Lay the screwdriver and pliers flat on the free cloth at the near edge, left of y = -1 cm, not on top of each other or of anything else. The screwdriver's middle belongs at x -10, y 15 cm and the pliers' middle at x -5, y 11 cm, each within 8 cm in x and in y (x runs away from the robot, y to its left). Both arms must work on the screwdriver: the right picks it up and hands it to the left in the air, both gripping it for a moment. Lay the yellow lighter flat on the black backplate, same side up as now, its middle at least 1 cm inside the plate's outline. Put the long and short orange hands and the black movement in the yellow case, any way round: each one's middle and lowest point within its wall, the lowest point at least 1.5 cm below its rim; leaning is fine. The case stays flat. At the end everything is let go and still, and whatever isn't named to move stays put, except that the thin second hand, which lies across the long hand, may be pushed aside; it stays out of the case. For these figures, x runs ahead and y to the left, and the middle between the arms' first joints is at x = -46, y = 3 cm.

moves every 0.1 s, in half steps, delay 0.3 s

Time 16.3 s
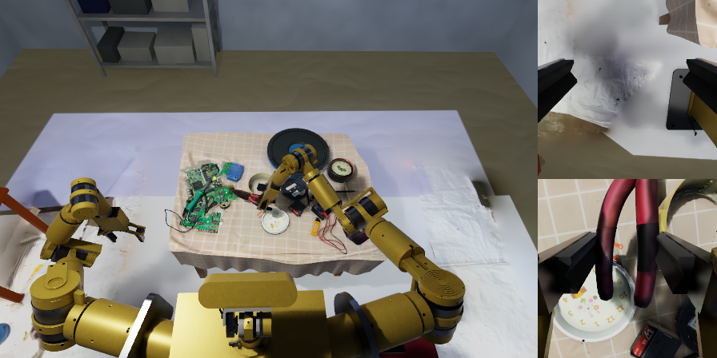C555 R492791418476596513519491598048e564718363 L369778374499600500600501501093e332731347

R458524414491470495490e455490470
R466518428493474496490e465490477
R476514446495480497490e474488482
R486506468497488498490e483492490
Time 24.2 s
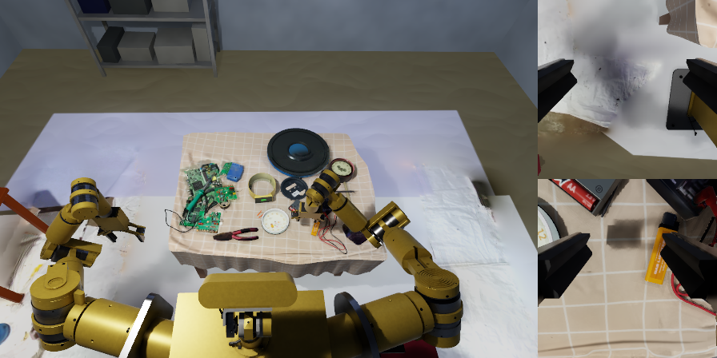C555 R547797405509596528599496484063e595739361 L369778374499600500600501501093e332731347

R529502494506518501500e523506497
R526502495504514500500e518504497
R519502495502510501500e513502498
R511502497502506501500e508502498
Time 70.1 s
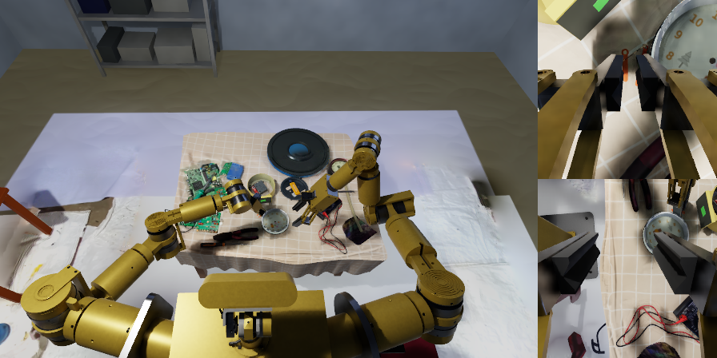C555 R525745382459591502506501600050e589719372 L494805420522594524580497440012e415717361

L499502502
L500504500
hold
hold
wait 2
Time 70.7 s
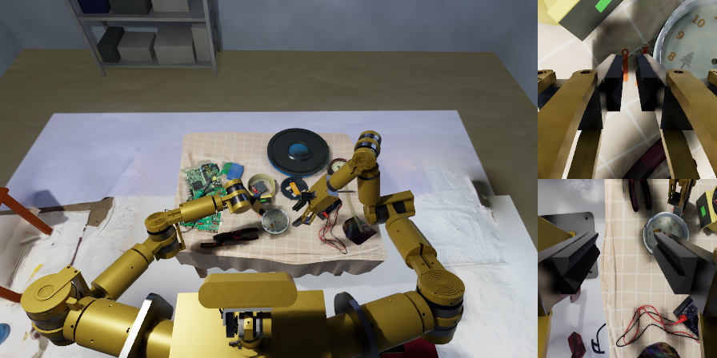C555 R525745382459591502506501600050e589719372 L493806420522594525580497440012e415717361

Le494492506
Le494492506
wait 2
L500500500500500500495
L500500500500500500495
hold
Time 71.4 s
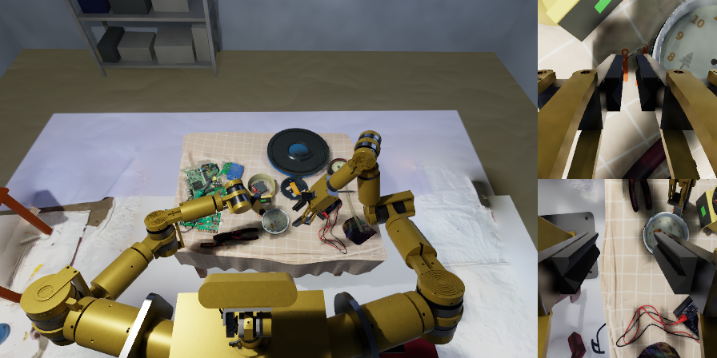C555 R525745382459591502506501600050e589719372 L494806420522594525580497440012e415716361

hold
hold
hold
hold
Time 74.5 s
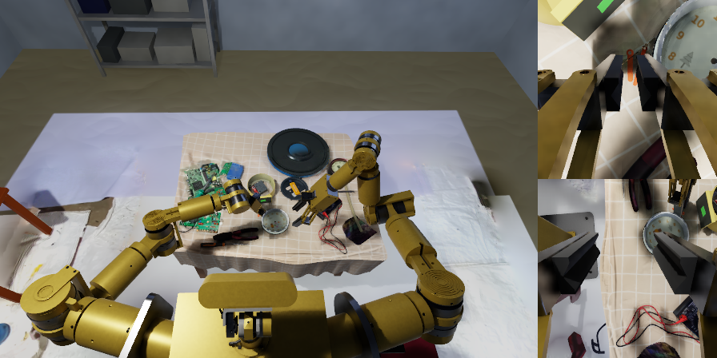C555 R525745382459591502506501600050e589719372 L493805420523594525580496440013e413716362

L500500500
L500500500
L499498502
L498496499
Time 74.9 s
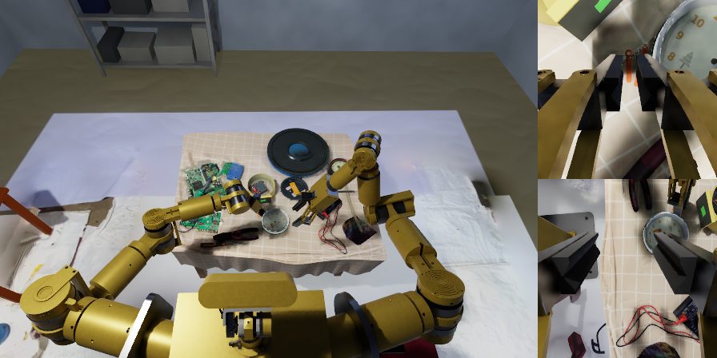C555 R525745382459591502506501600050e589719372 L493806420523594525580497440013e413715362

hold
hold
L499502502
L499504502
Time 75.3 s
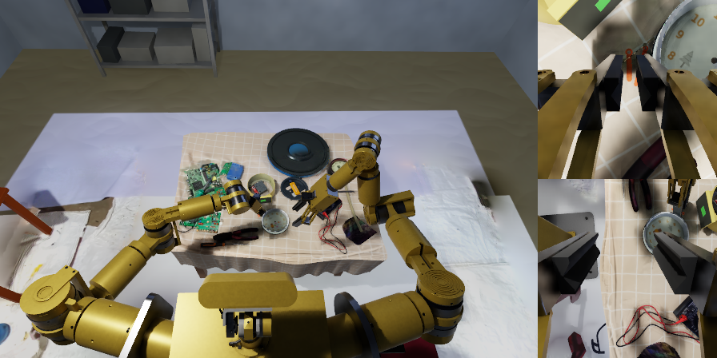C555 R525745382459591502506501600050e589719372 L493806420523594525580497440013e413715362

hold
hold
hold
hold
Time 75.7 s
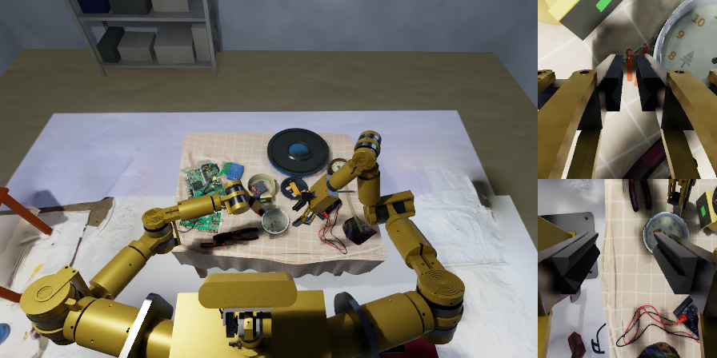C555 R525745382459591502506501600050e589719372 L493806420523594525580497440013e413715362

hold
hold
hold
L501500498500500500495
L500500500500500500495
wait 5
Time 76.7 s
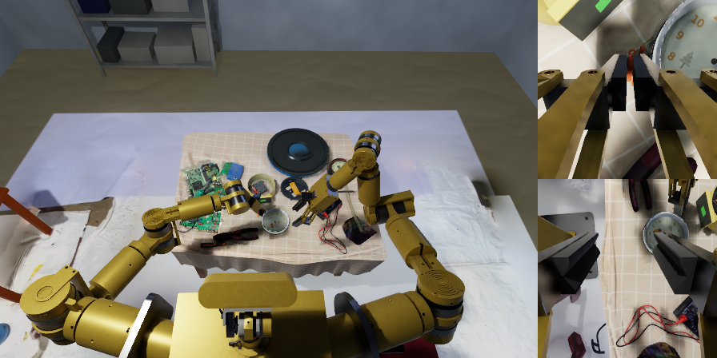C555 R525745382459591502506501600050e589719372 L493806420523594525580496440006e413715362

hold
L500500500500500500512
L500500500500500500512
L500500500500500500509
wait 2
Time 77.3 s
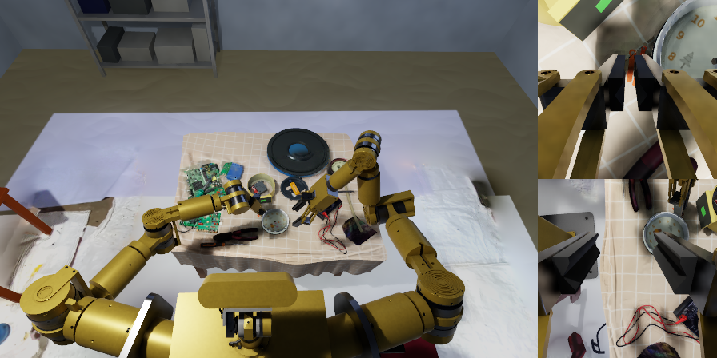C555 R525745382459591502506501600050e589719372 L493806420523594525580497440016e413715362

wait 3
L500500500500500500495
L500500500500500500495
hold
hold
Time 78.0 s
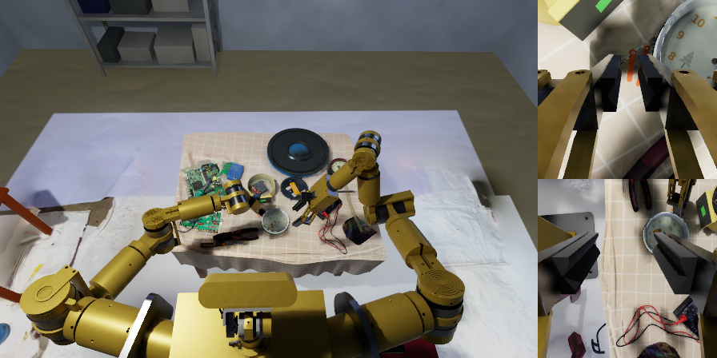C555 R525745382459591502506501600050e589719372 L493806420523594525580497440016e413715362

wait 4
L500500500500500500495
L500500500500500500495
hold
hold
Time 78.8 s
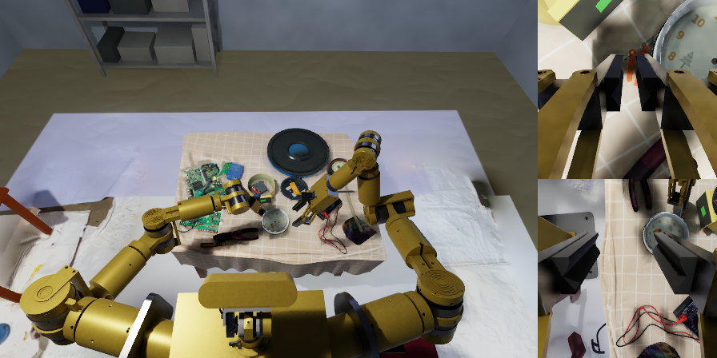C555 R525745382459591502506501600050e589719372 L493806420523594525580497440010e413715362

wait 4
L500498500
hold
L498498496
L492498493
L489498491
L489500491
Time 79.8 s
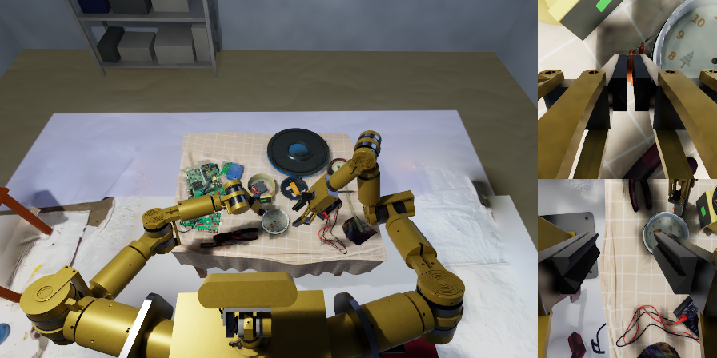C555 R525745382459591502506501600050e589719372 L493806420523594525580496440005e412715363

L489500491
L489500491
L492498493
L494494494e488488509
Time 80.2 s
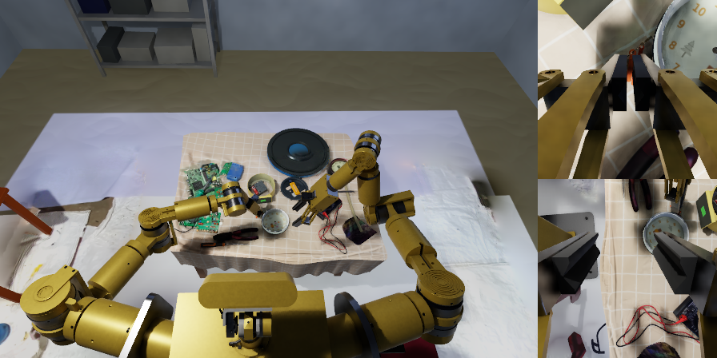C555 R525745382459591502506501600050e589719372 L491805418523594525580497440005e409716364

L497472498e490476513
L495448504
L509442528509504493500
L516448551517508487500
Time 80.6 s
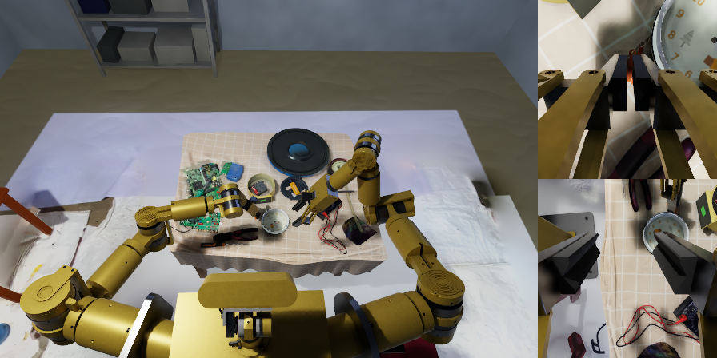C555 R525745382459591502506501600050e589719372 L489804416522594524580497440005e406715365

L511454560520508486500
L507456558519508488500
L508456556519508488500
L510456557518506485500
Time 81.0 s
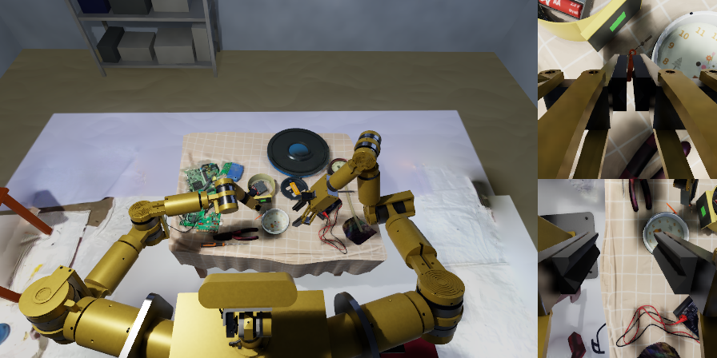C555 R525745382459591502506501600050e589719372 L492793424530590532577497436005e401712368

L504476533510504492500
L497496510
hold
hold
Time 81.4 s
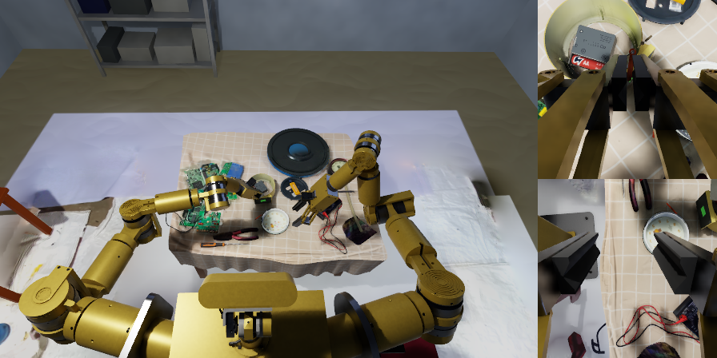C555 R525745382459591502506501600050e589719372 L494785435539582541574499432005e395712369

hold
L497502489498498503500
L493504477495496509500
L495502481496496507500
L500500481494498506500
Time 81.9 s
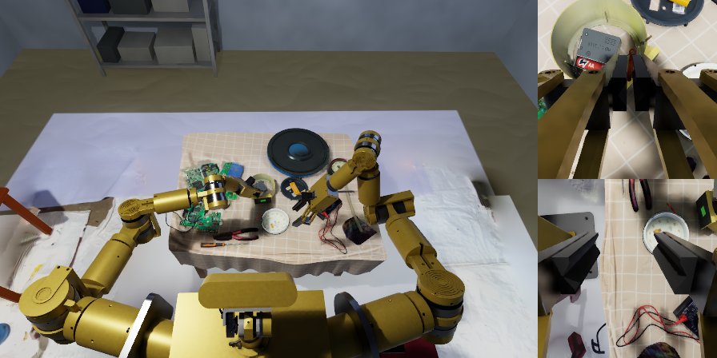C555 R525745382459591502506501600050e589719372 L493786434538583540574499433005e395712369

L494504475492496509500
L499500483496496507500
L500500481497498505500
L494502475493498508500
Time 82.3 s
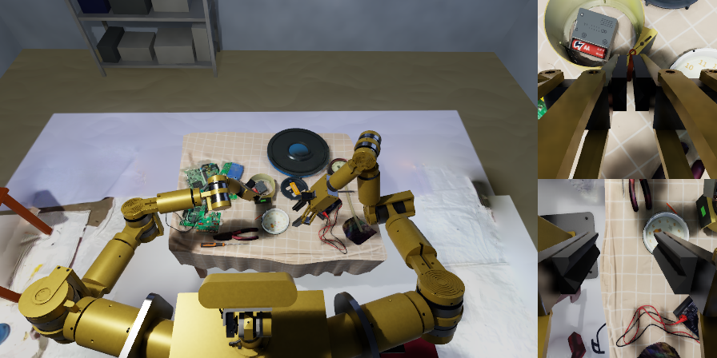C555 R525745382459591502506501600050e589719372 L491787429531588537576500435005e398710369

L497502482494498506500
L501510494497498505500
L499524497496496507500
L502528497495496509500
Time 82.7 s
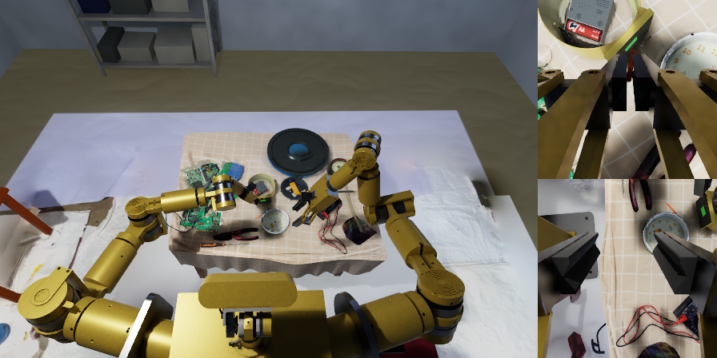C555 R525745382459591502506501600050e589719372 L490787425527590534577501437005e403708368

L502516497497498505500
L502514497496498502500
L501520498495498504500
L502520497496498507500
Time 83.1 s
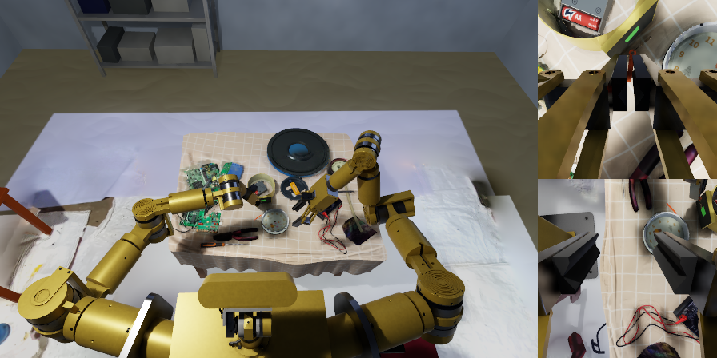C555 R525745382459591502506501600050e589719372 L490792424522592532579503438005e408708367

L502518497497498505500
L504516498497498505500
L502516497497498505500
L505514496496498502500
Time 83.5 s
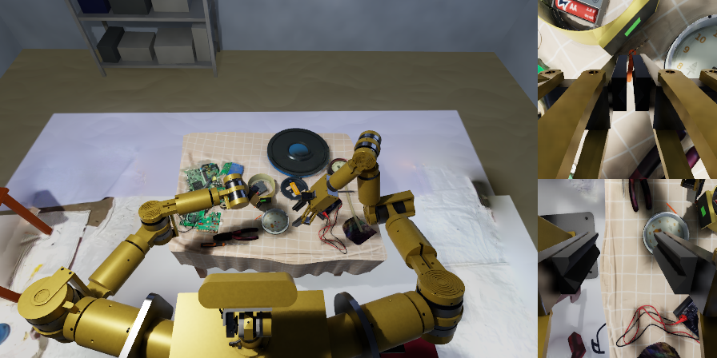C555 R525745382459591502506501600050e589719372 L490796424518594530580504440005e414708364

L503512499496498502500
L501512498e526488488
L502510497498500503500e523488488
L498506503e525492485
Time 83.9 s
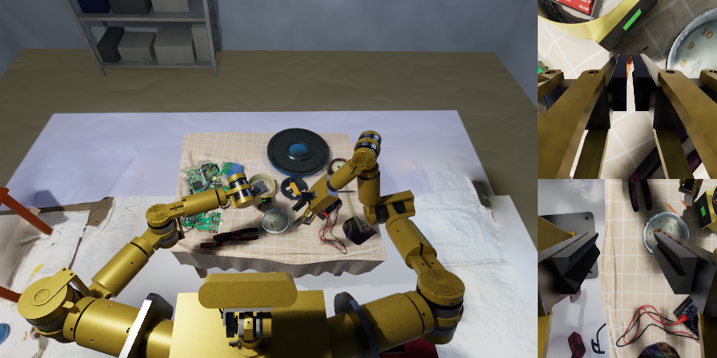C555 R525745382459591502506501600050e589719372 L490799424514595527580505441005e419707361

L502504501
L504506498
L500508500
L500508500
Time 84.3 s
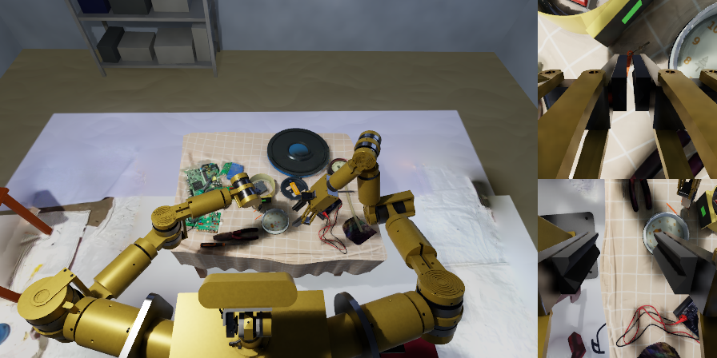C555 R525745382459591502506501600050e589719372 L490801424513596526580505441005e423706359

L500506500
L500504500
L500504500
L500504500e504490500
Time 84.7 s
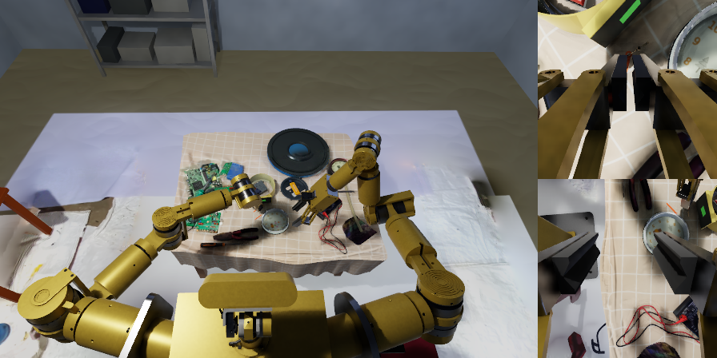C555 R525745382459591502506501600050e589719372 L490802424513596526580505441005e423707359

L500504500e504490500
L497502505
L499504502
L500504500
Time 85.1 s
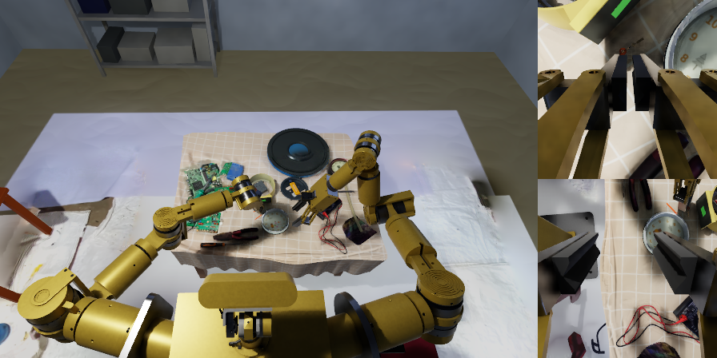C555 R525745382459591502506501600050e589719372 L491804423513596526580505440005e424707359

L500504500
L500504500
L500504500
L500504500
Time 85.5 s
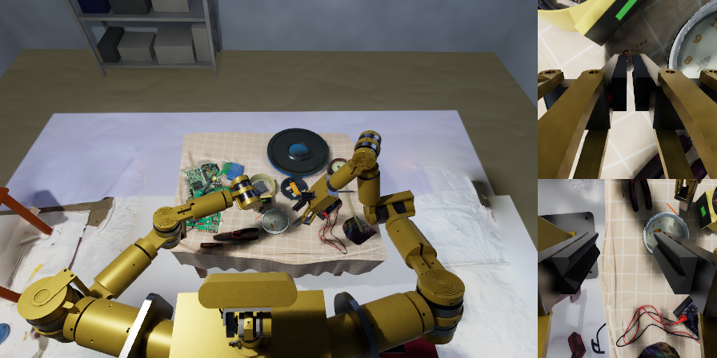C555 R525745382459591502506501600050e589719372 L491804423513596526580505440005e424707359

Le505490499
Le504490500
L500500500
L500500500500500500500
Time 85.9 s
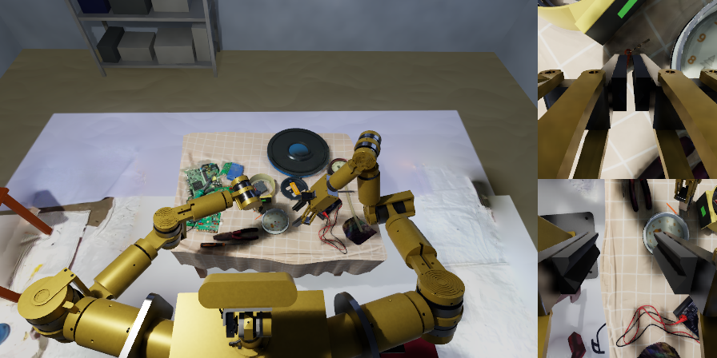C555 R525745382459591502506501600050e589719372 L491805423513596526580505440005e424707359

L505490496
L503488499
L502494501
hold
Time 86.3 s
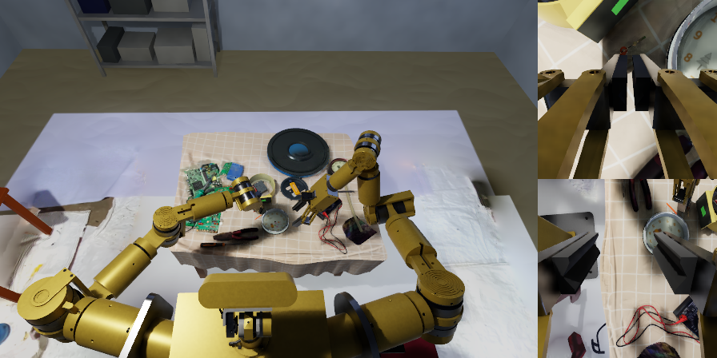C555 R525745382459591502506501600050e589719372 L491805422513596525580504441005e424706359

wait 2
L500494500
L500488500
L499490502502504497522
L498494503504508493522
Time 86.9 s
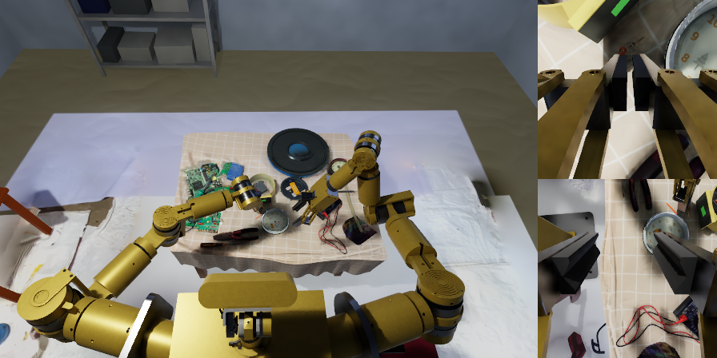C555 R525745382459591502506501600050e589719372 L491804422514596525580504440005e422705360

L491498507502508492515
L490498505502506492500
L492498505504506493500
L492498505503506495500
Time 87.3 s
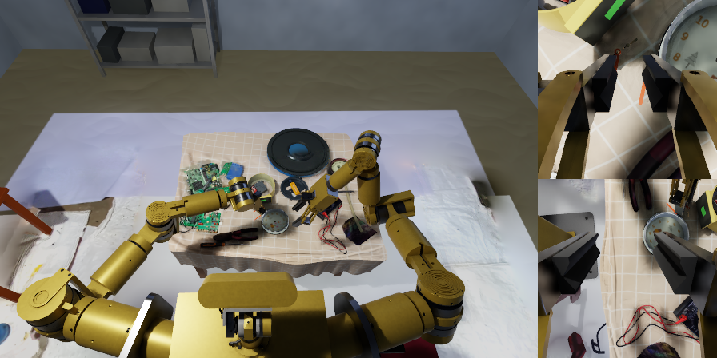C555 R525745382459591502506501600050e589719372 L492803422519595526577502437026e416705364

L492498505502506492500
L493498503502508492500
L491500504504508493500
L493500503504508493500
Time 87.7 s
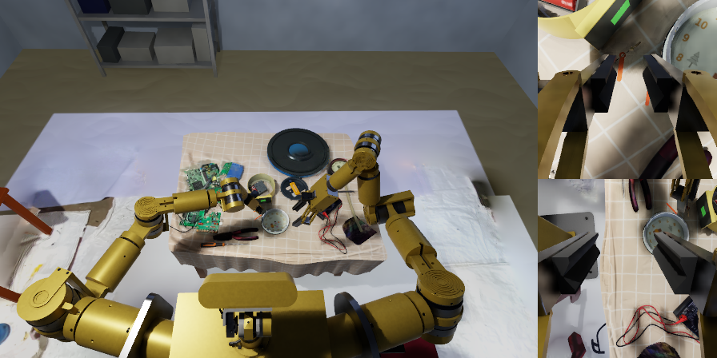C555 R525745382459591502506501600050e589719372 L491801423525593527574499433026e407705368

L492502502502506492500
L493500503502506492500
L495500501
L495502501
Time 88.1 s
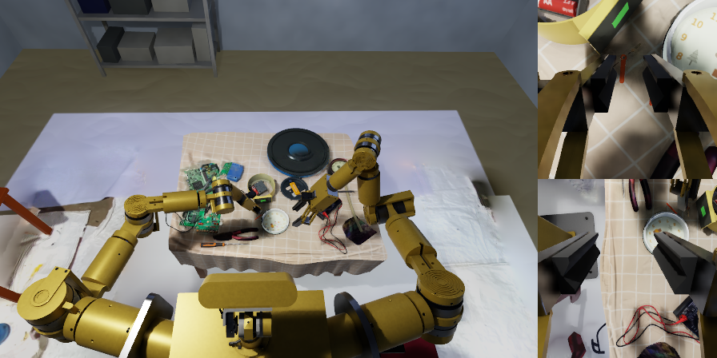C555 R525745382459591502506501600050e589719372 L490801423532590528570497429026e399707370

hold
Le503490502
Le503490502
L499498502
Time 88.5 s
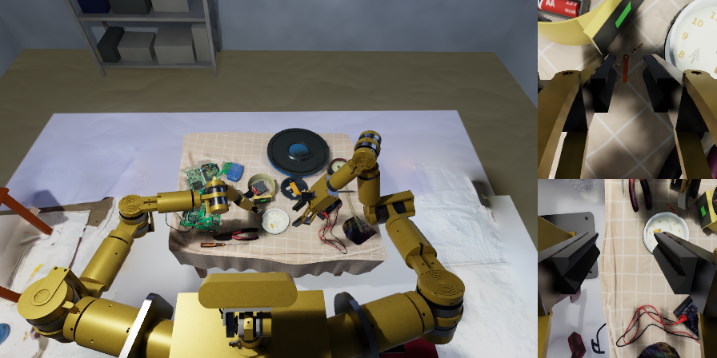C555 R525745382459591502506501600050e589719372 L490801424534590528569496428026e395708371

hold
hold
hold
hold
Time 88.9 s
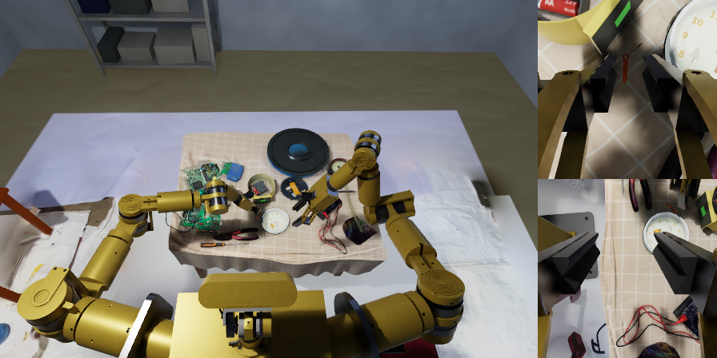C555 R525745382459591502506501600050e589719372 L490801423534590528569496428026e395707371

hold
L500500500500500500496
hold
hold
hold
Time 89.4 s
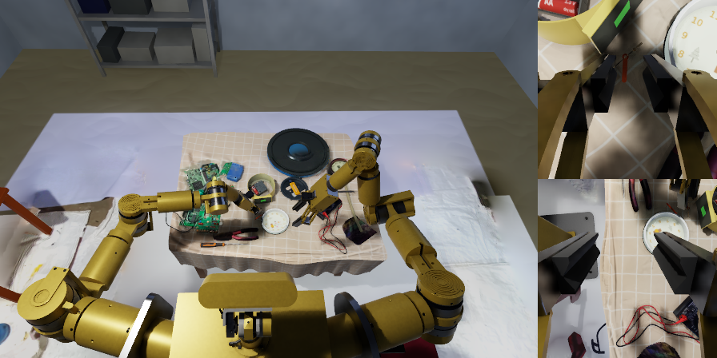C555 R525745382459591502506501600050e589719372 L490801423534590528569496428026e395707371

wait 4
L500500500500500500490
L500498500500500500490
L500500500500500500493
hold
